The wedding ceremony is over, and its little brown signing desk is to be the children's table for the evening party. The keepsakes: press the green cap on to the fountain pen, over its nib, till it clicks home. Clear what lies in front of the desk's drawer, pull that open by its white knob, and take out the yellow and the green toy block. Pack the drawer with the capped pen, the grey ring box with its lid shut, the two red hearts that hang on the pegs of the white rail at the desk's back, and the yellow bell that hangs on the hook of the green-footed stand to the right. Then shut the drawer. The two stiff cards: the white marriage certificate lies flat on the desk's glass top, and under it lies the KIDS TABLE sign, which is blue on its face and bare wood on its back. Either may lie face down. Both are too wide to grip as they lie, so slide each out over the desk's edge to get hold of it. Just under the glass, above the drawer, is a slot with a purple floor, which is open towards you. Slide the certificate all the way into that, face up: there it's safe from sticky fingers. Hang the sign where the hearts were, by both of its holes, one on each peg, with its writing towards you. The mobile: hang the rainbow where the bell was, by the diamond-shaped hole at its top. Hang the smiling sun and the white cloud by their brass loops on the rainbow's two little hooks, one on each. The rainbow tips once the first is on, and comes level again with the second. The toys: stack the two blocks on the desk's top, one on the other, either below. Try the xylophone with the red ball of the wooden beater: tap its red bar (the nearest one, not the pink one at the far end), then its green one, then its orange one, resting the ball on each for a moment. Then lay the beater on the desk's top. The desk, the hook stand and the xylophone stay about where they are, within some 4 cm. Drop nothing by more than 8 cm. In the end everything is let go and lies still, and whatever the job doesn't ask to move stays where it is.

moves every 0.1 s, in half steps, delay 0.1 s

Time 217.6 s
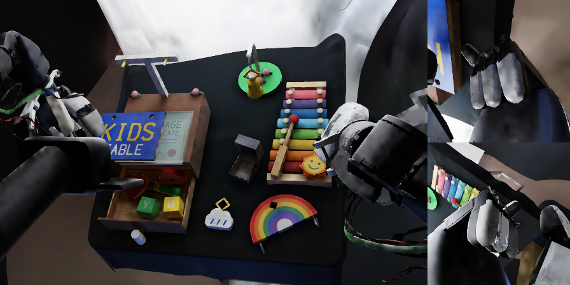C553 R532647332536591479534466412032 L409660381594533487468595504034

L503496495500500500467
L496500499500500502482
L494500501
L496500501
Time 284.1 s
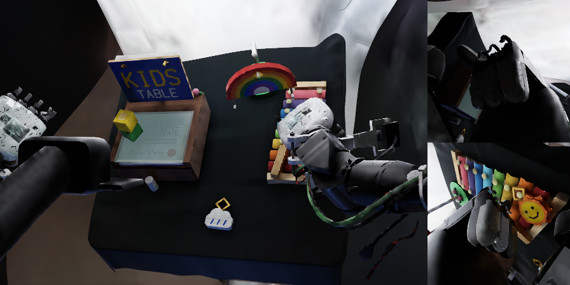C553 R511670357500600502523502403071 L379643378508592538560465572017

hold
R502504500500500500478
R504506499500500500478
R502504500500500498460
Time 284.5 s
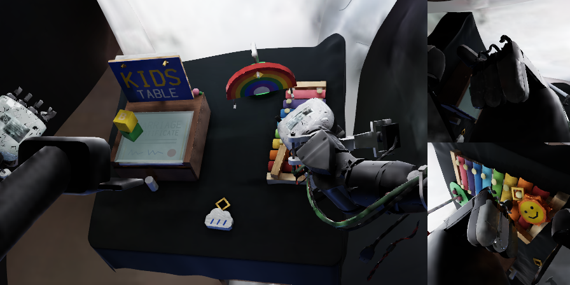C553 R511670357499600502522502403059 L379643378508592538560465572017

R500502500500500498460
R500504500500500500460
R500504500500500500462
R500504498498500500462
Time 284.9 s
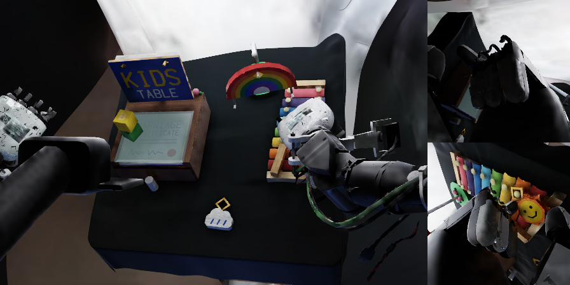C553 R511670357499600502523502403043 L379643378508592538560465572017

R500504498498500500462
hold
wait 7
R500474500
R500444500
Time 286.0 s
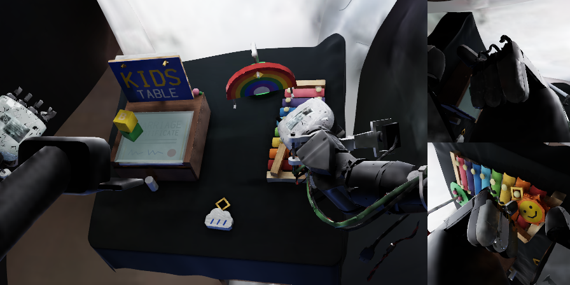C553 R511670357500600501523501403043 L379643378508592538560465572017

R505442495517492491490
R513448494536482482490
R514462489542472471490
R509466490545466468490
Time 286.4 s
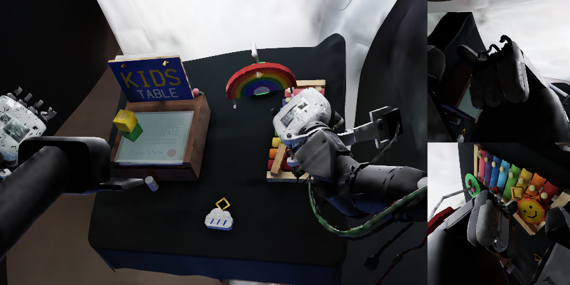C553 R512661357508598516532513406043 L379643378508592538560465572017

R498466500552460469490
R493468507556456470490
R492472513556452472490
R491476518557450474490
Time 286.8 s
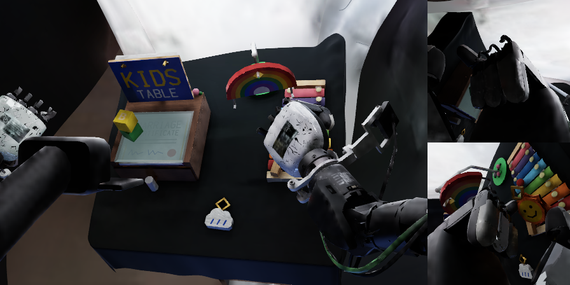C553 R510653358516582555563535430043 L379643378508592538560465572017

R497484529557452476490
R498490537557452478490
R498498539550458482490
R500502538542464485490
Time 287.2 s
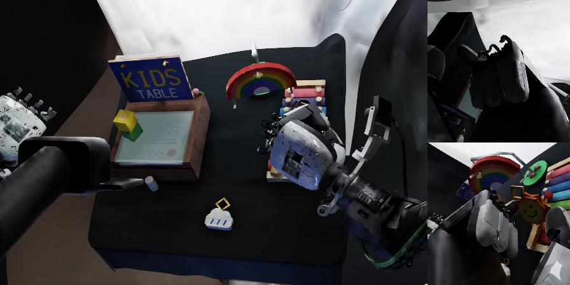C553 R509649364503552586587541472043 L379643378508592538560465572017

R500510538527478491490
R498514537513490496490
R495510521504496499490
R493502509
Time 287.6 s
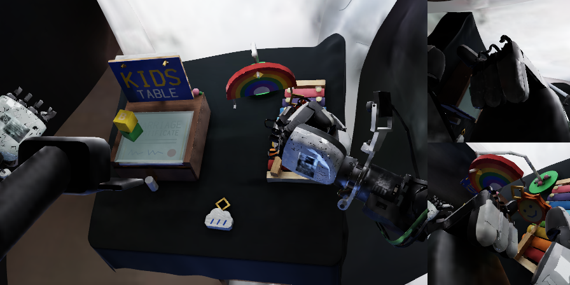C553 R509651370494538592592538490043 L379643378508592538560465572017

R496498503
hold
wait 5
R498502502505496503490
R497504505507494507490
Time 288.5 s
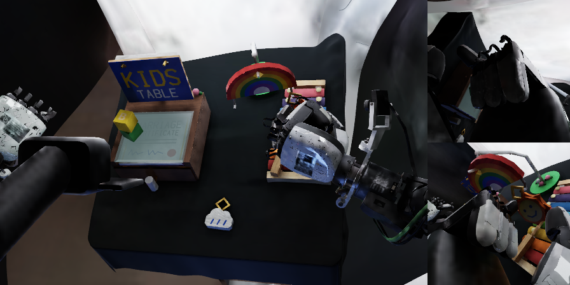C553 R509651371493537593592539491043 L379643378508592538560465572017

R496510511505494507490
R494514515503496506490
R495514521
R496516523
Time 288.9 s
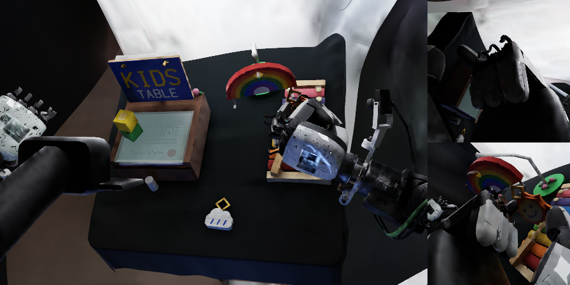C553 R509652373489534593590543495043 L379643378508592538560465572017

R496508515
R497506505
R498504500
hold
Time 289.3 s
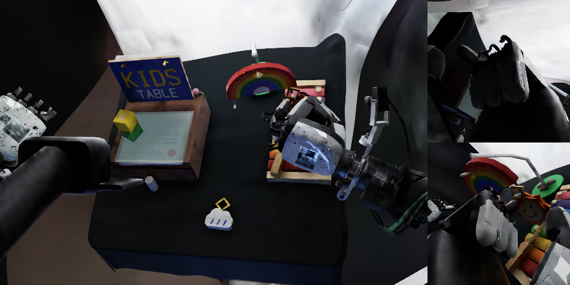C553 R508653375489533594590543496043 L379643378508592538560465572017

hold
hold
R498504500 L520514474497506505500
R500506500 L538526451496512511500
R500506498500500500533 L568542422492518513512
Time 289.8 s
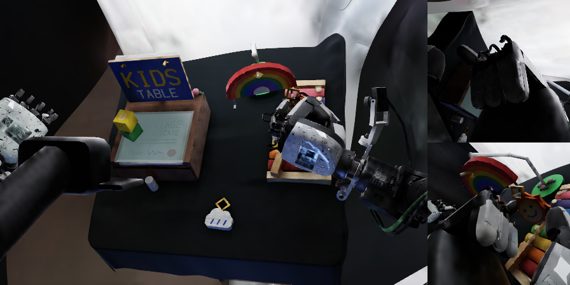C553 R508654376489533594590543496043 L380644376505592538563468570017

R500502500500500500533 L583554403490518514512
R502492475500500500524 L598562393486518511520
R506482452500500500516 L601566390483516509518
R510478436498500500510 L608568395482520511525
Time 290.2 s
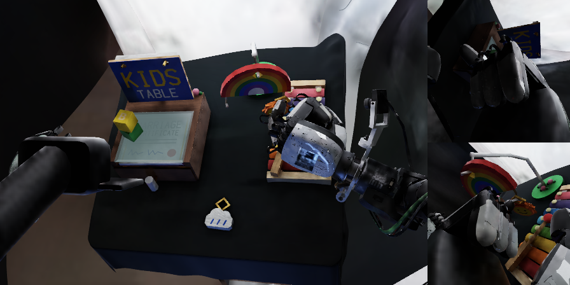C553 R508653374489532594590543496060 L394652360496593535575479563028

R515476433498502498508 L613570398478526514521
R540478424488510486506 L630562418479534510528
R563482415478520475505 L643550434481540505522
R579480404472526466505 L652524461486540498519
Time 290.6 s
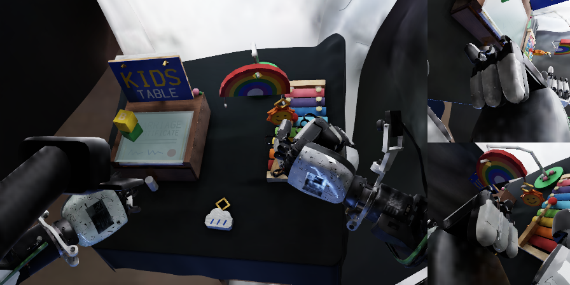C553 R512650360494537593592539490064 L415663344489596528588496547051

R584476397467528463505 L655504478489540494514
R573474405470526464505 L656490488493540493510
R561474417474524466505 L655484491493540493507
R544478438482518475505 L637498483491538497506
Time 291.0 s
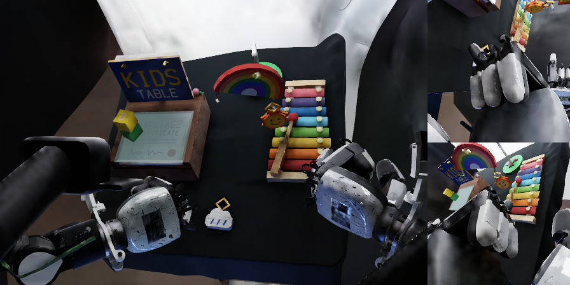C553 R527648341521553582594513468064 L443664340497597523597498523062

R531484452485512480505 L622512480492536499505
R516490477492506489500 L593524474490528502505
R505492493 L569526476494522503500
R502496500 L540516483496512501500
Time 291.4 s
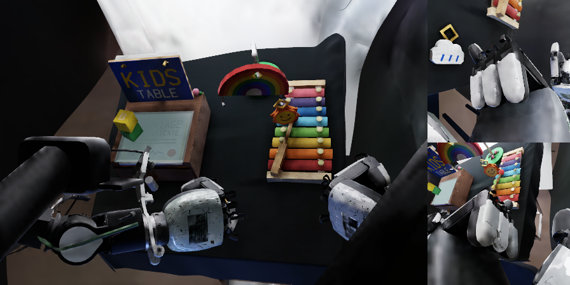C553 R532646333533557575592500460065 L462666338499598519600500503063

L519508491
L508502497
hold
hold
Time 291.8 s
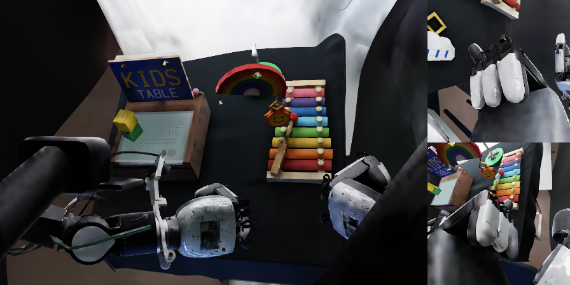C553 R532646333533557575592500460065 L466668336500598518600500499064

hold
hold
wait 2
L496506501500500500506
L494510499500502500506
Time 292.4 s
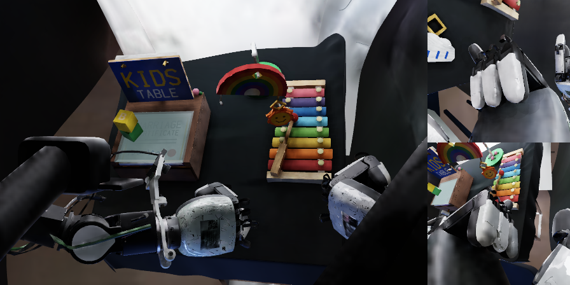C553 R532646333533557575592500460065 L466668336500598518600500499064

L492512499500502500505
L492516501500500500505
L496516503
L498518500
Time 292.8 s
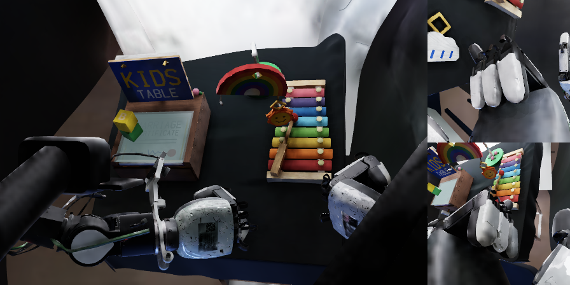C553 R532646333533557575592500460065 L465670336500598517600500498065

L502516498
L501516496
L502516498
L502516498
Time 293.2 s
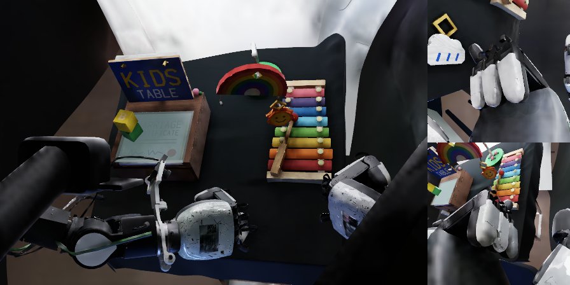C553 R532646333533557575592500460065 L464673336500598518600500499066

L502516498
L502516498
L502518498
L500500500
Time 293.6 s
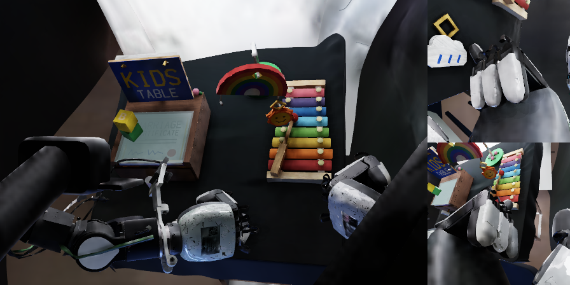C553 R532646333533557575592500460065 L465674337502598519600499498066

L500500500500500500500
hold
hold
L498506500500500500483
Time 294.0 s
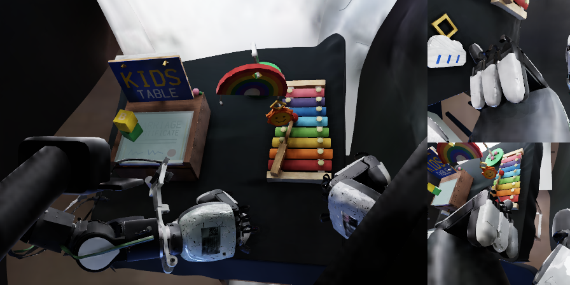C553 R532646333533557575592500460065 L465674337502598519600499498067

L498508500500500500483
L498508500500500500460
L500506498498500500460
L500504498498500500460
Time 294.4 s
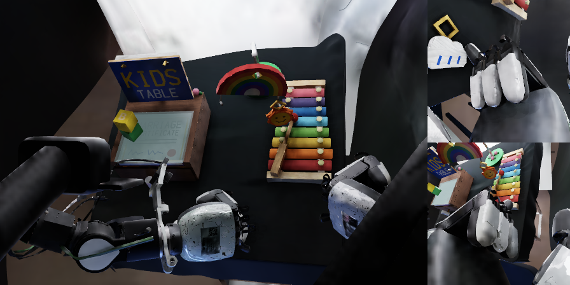C553 R532646333533557575592500460065 L465675337502598520600498498049

L500502498498500500460
L499504496498500502460
L499504496
hold
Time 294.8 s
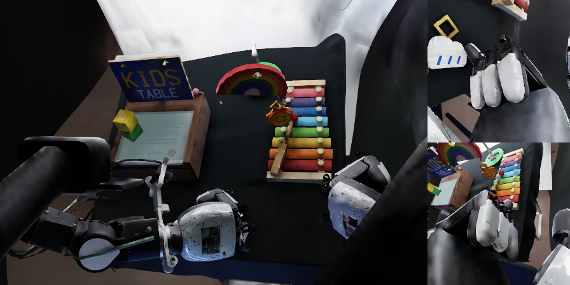C553 R532646333533557575592500460065 L465675337502598520600498499049

hold
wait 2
L500472498
L500442500500500500490
L513422530533496492490
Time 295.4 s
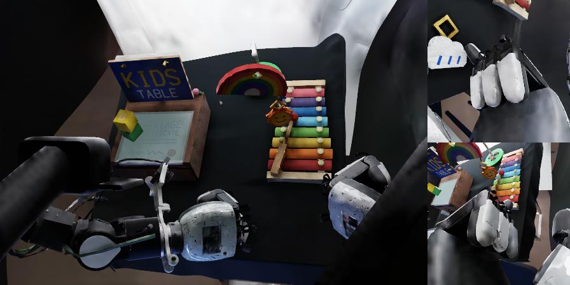C553 R532646333533557575592500460065 L465674335500599516600500498049

L524414571566490485490
L531422576572482482490
L537426567574480484490
L547426553573478486490
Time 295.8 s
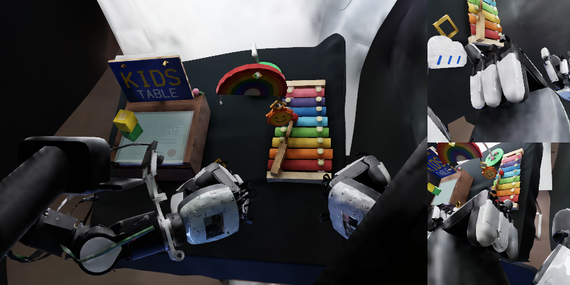C553 R532646333533557575592500460065 L468658348502582557600495504049

L553424548569478487490
L544442545557480489490
L534460545549480490490
L515484542531484493490
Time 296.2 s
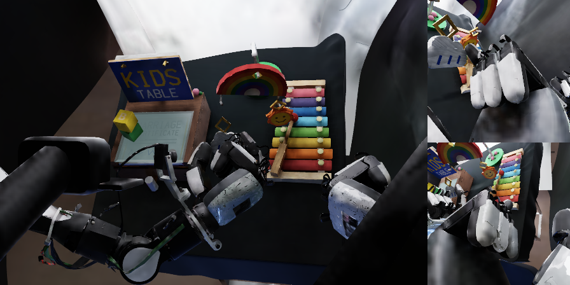C553 R532646333533557575592500460065 L474647359495550587598487513049

L504500538517490495490
L500496522510496496490
L498490512508498499490
L497486505
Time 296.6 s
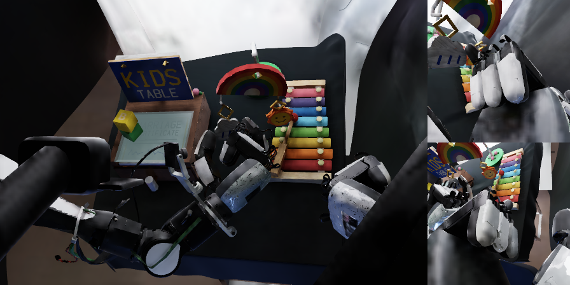C553 R532646333533557575592500460065 L476647365491541591597484517049

L498486502
L498486502
L498486502
L498490502
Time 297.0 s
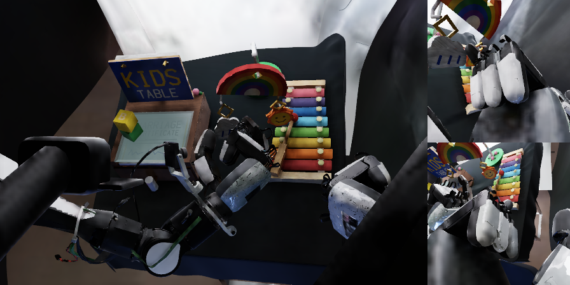C553 R532646333533557575592500460065 L476647365491541591597484517049

L498492502
L498494500
hold
hold
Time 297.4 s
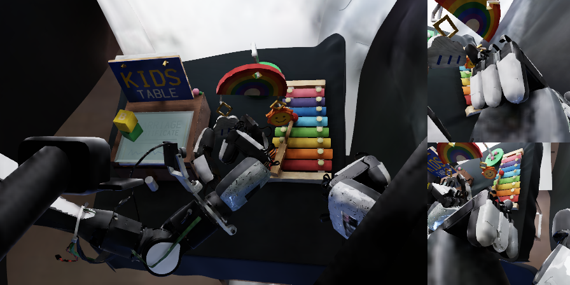C553 R532646333533557575592500460065 L476646365491540591597483517049

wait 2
L501498506499500496490
L500494512499502494490
L500494510
L499498506
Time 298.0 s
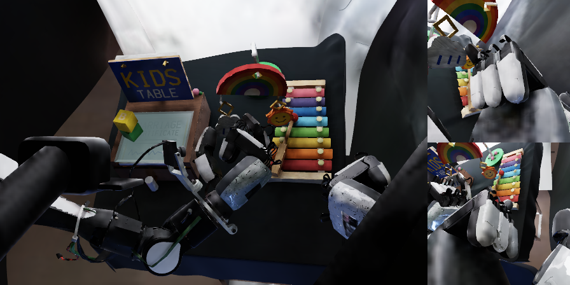C553 R532646333533557575592500460065 L477645365494540591597480515049

L497502505
L497502505
hold
hold
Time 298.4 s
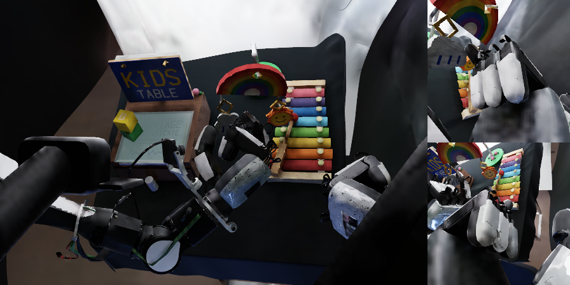C553 R532646333533557575592500460065 L476645366494540591597480516049

hold
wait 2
L497504509498500498490
L492506515495498497490
L490508524
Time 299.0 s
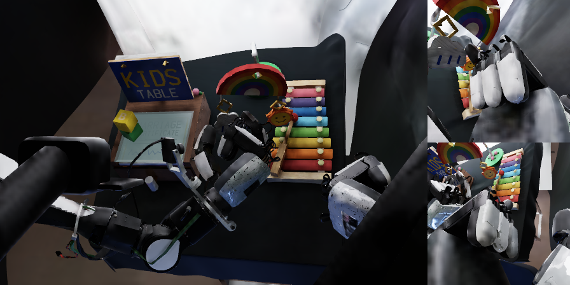C553 R532646333533557575592500460065 L476646367494542591597479516049

L492510528
L495506519
L497502509
hold
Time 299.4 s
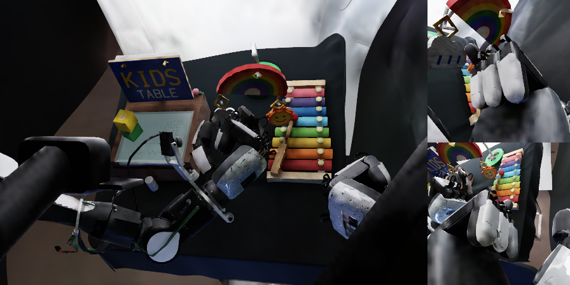C553 R532646333533557575592500460065 L474647371493542590596479517049

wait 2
L502502500
L502506500
L500504498500502500534
L500504498500500500534
L500502500500500500525
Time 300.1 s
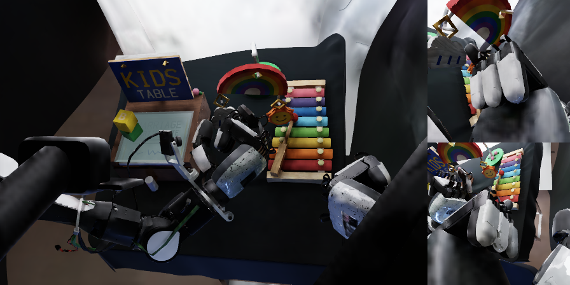C553 R532646333533557575592500460065 L474647371494541591596478517055

L500504500498500500516
L498504500500500500510
L500502498500500500507
L500504500498500500506
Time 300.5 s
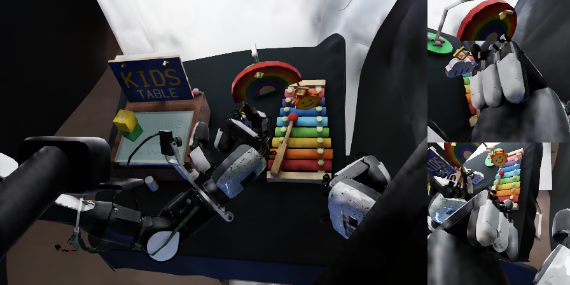C553 R532646333533557575592500460065 L474647371494541591596478516070

L500502500500500500505
hold
L502488475
L504478453
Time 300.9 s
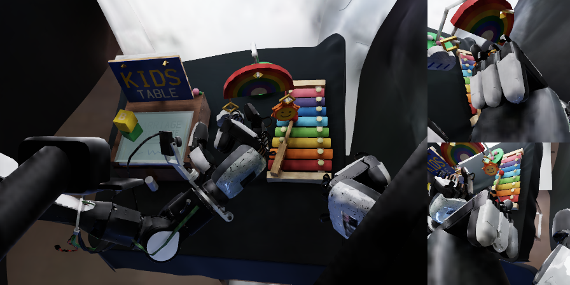C553 R532646333533557575592500460065 L474647371493541591596479517072

L501472435
L496472430495500497500
R474510516 L453484435489494498500
R449522533500500502500 L413492439488488498500
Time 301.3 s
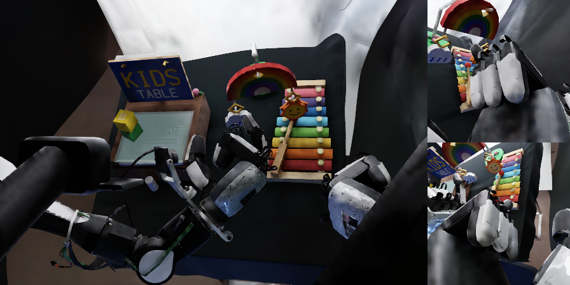C553 R532646334533557575592499460065 L473642359492542591596479518072

R415534553499498506487 L376498462488482502500
R393544562495496507487 L359498483487478504500
R378544571493496509482 L352496498489476506500
R372542574491496510486 L349492507491476508500
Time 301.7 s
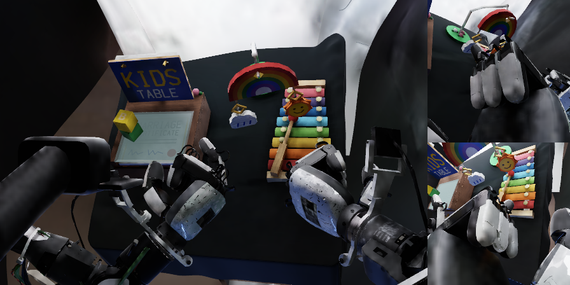C553 R517651344533557575592499460057 L452643352483551584593481530072

R381542566491494510492 L349492509491474508500
R394542558489492508500 L349488507493474509500
R422542541491494506500 L351488508492474512500
R444540530492496503500 L352488512492474512500
